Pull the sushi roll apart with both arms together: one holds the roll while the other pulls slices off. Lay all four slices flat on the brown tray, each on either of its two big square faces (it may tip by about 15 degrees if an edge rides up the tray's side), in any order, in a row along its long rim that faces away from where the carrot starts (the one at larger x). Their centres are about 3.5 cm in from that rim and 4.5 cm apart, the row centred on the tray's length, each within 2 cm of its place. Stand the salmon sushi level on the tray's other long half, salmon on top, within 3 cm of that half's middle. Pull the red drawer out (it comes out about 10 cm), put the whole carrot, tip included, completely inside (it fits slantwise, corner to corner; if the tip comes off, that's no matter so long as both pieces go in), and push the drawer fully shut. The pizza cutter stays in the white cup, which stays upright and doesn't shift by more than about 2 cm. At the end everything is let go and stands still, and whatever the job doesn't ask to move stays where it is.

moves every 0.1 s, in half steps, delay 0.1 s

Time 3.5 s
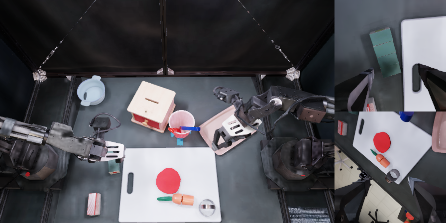C563 R536675307458587475424451457060 L446713309509598519600491499060

L493494503509478511500
L491494504510476513500
L493492503509478511500
L497490503507488506500
L503490501
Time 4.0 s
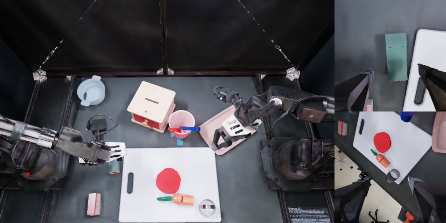C563 R536675307458587475424451457060 L443714310494597525599502517060

L506488499
L504488500
L504488500
L506488499
L504490498
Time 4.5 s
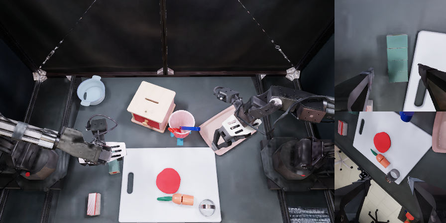C563 R536675307458587475424451457060 L443714310493596526598503518060

L504492498
L502494499
L503496501
hold
hold
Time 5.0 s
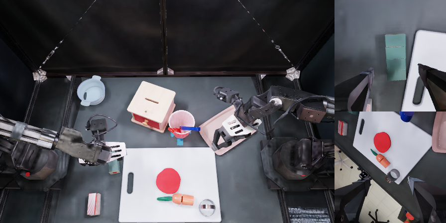C563 R536675307458587475424451457060 L443713310494596526598501518060

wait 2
L500528504
L499552507
L494566511
L489548509
L485542511
L485542511
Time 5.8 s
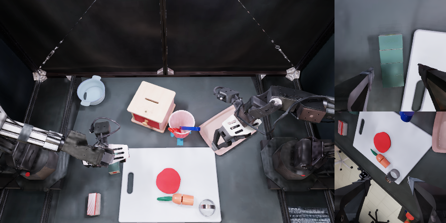C563 R536675307458587475424451457060 L445720310497596526599499516060

L486544513501498506500
L485538511
L485534511
L484530509
L484530509
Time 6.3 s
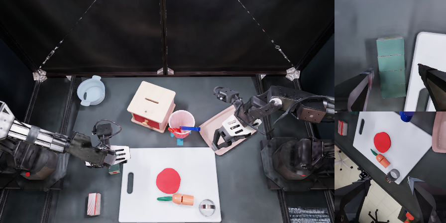C563 R536675307458587475424451457060 L445726311497596526599499516060

L484528509
L483528510
L484522509
L484516507
L484512507
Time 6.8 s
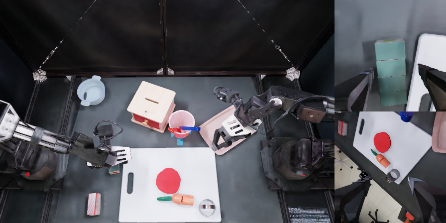C563 R536675307458587475424451457060 L445729311497596526599499516060

L484512507
L484512507
L484512507
L487510506
L493506503
L496502502
